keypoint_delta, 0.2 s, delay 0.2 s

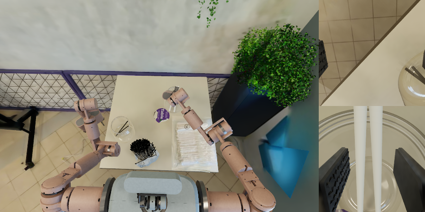R 123 1066 702, 17 73 66, 96 1 -26, 40. L -423 1114 451, -1 100 3, 77 -2 64, 82. Camera 1239, 0 87 49, 100 0 0

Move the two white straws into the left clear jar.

R502518511505501499496501501 L500500500497500497504500503
